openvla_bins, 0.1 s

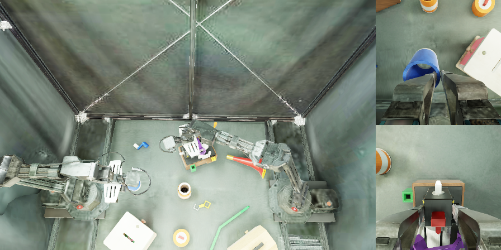R -3 114 1188, -13 49 86, -36 -83 42, 40. L -244 244 1004, 29 44 85, -1 89 -46, 4. Camera 1245, 1 -45 -89

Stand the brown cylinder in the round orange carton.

123 126 129 128 132 135 0 128 128 128 128 128 128 0
